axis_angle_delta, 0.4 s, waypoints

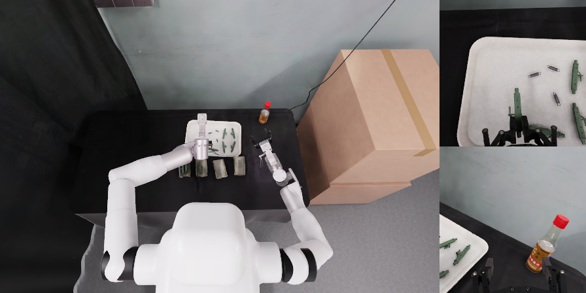R 598 -234 118, 95 30 -10, 32 -88 35, 71. L 578 54 61, 56 4 -83, 5 -100 -1, 9. Camera -4 -22 1184, 45 -1 -90, 1 -100 1

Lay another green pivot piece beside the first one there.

left position: -8.6 -0.6 0.0; rotation: -0.59 0.60 0.53 1.4; gripper: 0.3
